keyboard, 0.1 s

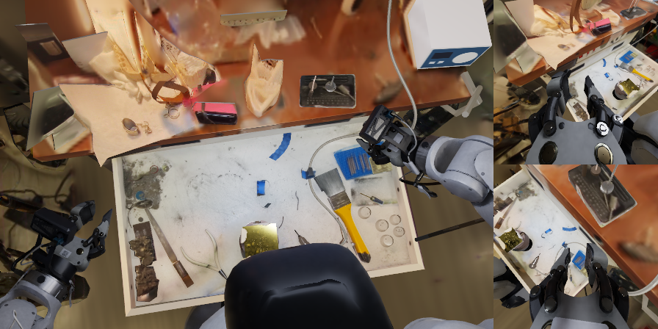R 250 971 266, -62 66 42, 54 -4 84, 27. L -278 894 96, 41 36 84, 90 -1 -43, 24. Camera 1275, 0 98 20, 100 0 0

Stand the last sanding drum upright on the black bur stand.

R> d5 f23 s10 k3 q1 l5
